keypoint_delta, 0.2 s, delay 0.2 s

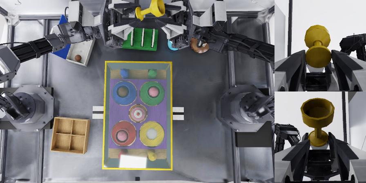R 59 508 263, -82 -57 1, 1 1 100, 32. L -7 494 257, 82 -57 0, 0 -1 -100, 35. Camera 865, -1 100 9, 100 1 0

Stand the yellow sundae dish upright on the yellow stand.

R470479495502499503500500494 L500500500500500511500500489
